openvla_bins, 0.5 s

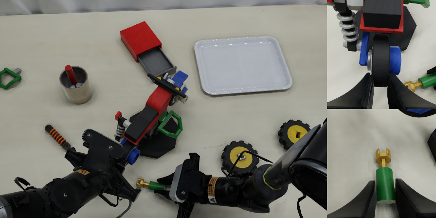R -4 181 717, -80 10 60, 24 -86 46, 21. L -98 116 665, 30 -12 95, 85 48 -21, 18. Camera 737, 4 -47 -88

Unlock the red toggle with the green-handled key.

137 118 109 130 128 128 92 127 128 129 128 126 127 0
